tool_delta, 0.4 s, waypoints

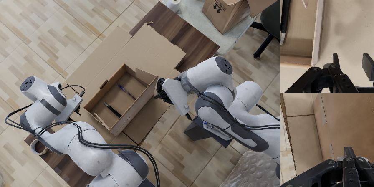R 71 1002 237, -59 80 -11, -56 -30 77, 0. L -315 1170 174, 30 93 -23, -58 -1 -81, 39. Camera 1375, 0 97 24, 100 0 0

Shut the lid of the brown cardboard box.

R547550537501497496500 L473563493500486495499
